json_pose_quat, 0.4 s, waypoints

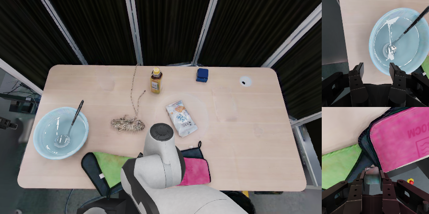R 246 20 109, -28 12 -95, -39 -92 0, 24. L 367 605 230, -1 -25 -97, -1 -97 25, 48. Camera 215 -20 912, 37 2 -93, 6 -100 1
{"right": {"position": [0.246, 0.020, 0.109], "rotation": [0.030, -0.969, 0.195, 0.149], "gripper": 0.024}, "left": {"position": [0.367, 0.605, 0.230], "rotation": [0.128, 0.992, -0.004, -0.005], "gripper": 0.048}}

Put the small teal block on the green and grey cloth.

{"right": {"position": [0.241, 0.162, 0.095], "rotation": [0.024, -0.977, 0.143, 0.157], "gripper": 0.000}, "left": {"gripper": 0.049}}
